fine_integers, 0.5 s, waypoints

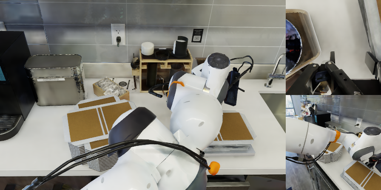R 724 -483 102, 48 -14 -87, -84 23 -49, 56. Camera -106 -212 777, 79 1 -62, 3 -100 2
72364,-48311,10150,-16774,22081,-5872,5571

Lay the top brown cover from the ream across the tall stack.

67473,-48451,10478,-16737,22034,-5900,5482
